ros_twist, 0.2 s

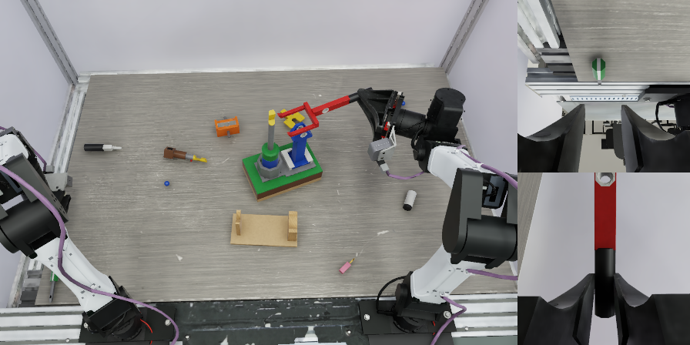R 432 -225 239, 42 90 -5, -4 8 100, 18. L 172 490 73, -37 -3 -93, 2 -100 2, 34. Camera -182 16 959, 51 -1 -86, -3 -100 -1

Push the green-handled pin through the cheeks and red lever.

right_twist: {linear: {x: 0.001, y: 0.000, z: 0.005}, angular: {x: 0.01, y: -0.01, z: -0.02}}
right_gripper: {position: 0.004}
left_twist: {linear: {x: -0.025, y: -0.001, z: -0.046}, angular: {x: 0.00, y: 0.00, z: 0.00}}
left_gripper: {position: 0.034}
